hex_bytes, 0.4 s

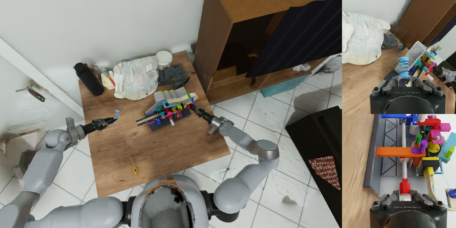R 112 1181 517, -81 -4 58, 2 -100 -4, 24. L -337 1011 358, 71 46 53, 70 -53 -48, 27. Camera 1264, -1 93 36, 100 1 0

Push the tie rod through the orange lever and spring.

8A57FF8637FD80B807FFF800800800800800800FFF
